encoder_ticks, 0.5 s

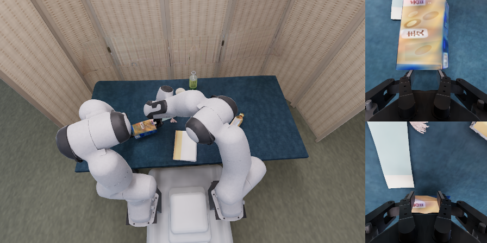R joints 36 29 3 -115 31 145 37, 461 171 69, -12 31 -94, -94 -35 0, 44. L joints -6 4 23 -152 -46 149 82, 398 340 69, 12 -32 -94, -93 -36 0, 44. Camera -169 -1 1174, 50 -1 -87, -5 -100 -2
2454,2376,2081,740,2405,3703,2472,44,1983,2097,2305,317,1527,3749,2985,44

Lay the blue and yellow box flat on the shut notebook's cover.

2432,2291,2093,601,2465,3765,2440,44,1944,2057,2267,266,1523,3773,2973,44
